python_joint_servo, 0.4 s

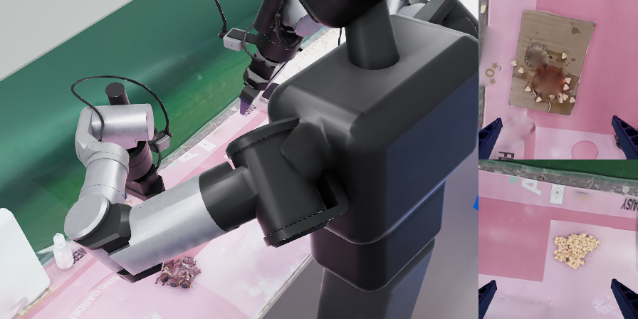R joints -52 -45 32 -128 -55 108 -35, 363 -133 211, 36 9 -93, 25 -97 0, 103. L joints -46 49 -40 -96 63 82 120, 393 167 77, 8 -22 -97, -97 -25 -2, 103. Camera -409 705 1162, 49 -51 -71, -72 -70 0
right.servo_j([-0.902, -0.789, 0.552, -2.239, -0.961, 1.886, -0.611])
right.gripper.move(0.103)
left.servo_j([-0.796, 0.857, -0.702, -1.679, 1.108, 1.426, 2.094])
left.gripper.move(0.103)

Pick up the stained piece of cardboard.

left.servo_j([-0.881, 0.740, -0.781, -1.391, 1.124, 1.367, 2.416])
